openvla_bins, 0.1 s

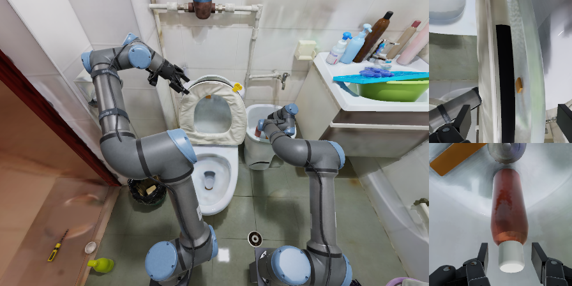R 358 -139 1373, -37 22 90, -71 56 -43, 48. L -128 -278 905, 68 38 63, -6 -82 57, 87. Camera 1371, 1 -62 -79

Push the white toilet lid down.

132 126 118 128 128 128 139 132 130 131 128 128 128 255
